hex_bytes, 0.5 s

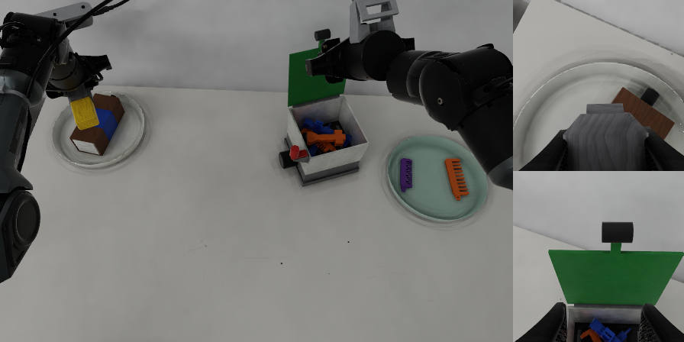R 118 424 438, -24 68 69, 95 3 30, 42. L -330 566 512, -18 89 42, 92 0 40, 39. Camera 688, 0 86 51, 100 0 0

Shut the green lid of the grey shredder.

7FE7F78028147FF8058C17FE7FF8278068067ECFFF
